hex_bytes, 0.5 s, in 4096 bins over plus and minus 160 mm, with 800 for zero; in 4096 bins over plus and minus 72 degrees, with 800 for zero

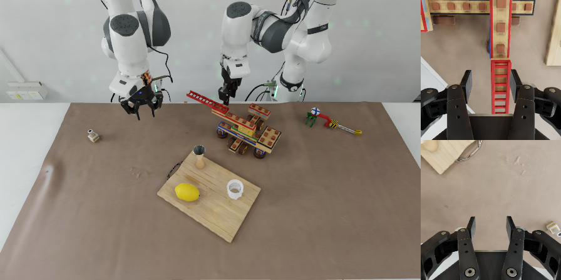R -228 660 592, -5 100 2, -95 -4 -31, 49. L 78 673 690, -1 100 0, -55 -1 -83, 49. Camera 897, 0 81 59, 100 -1 0

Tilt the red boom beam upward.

6F2ED781680980A9B36FB7C481F8D48008027F86EE
